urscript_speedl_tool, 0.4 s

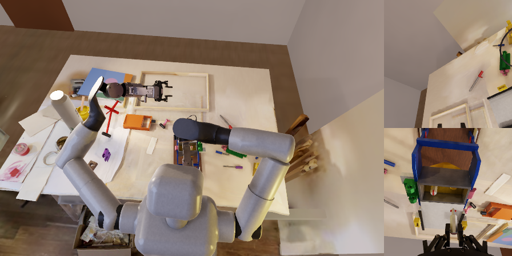R -16 925 585, -4 90 44, -99 2 -14, 11. L -84 769 731, 80 44 41, -2 69 -72, 32. Camera 1152, 2 82 57, 100 -3 0

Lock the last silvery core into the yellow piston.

speedl(in_tool([0.026, 0.002, 0.010, 0.04, 0.10, 0.15]), a=5) # right
rq_move(255) # right
speedl(in_tool([0.000, 0.000, 0.000, 0.00, 0.00, 0.00]), a=5) # left
rq_move(140) # left
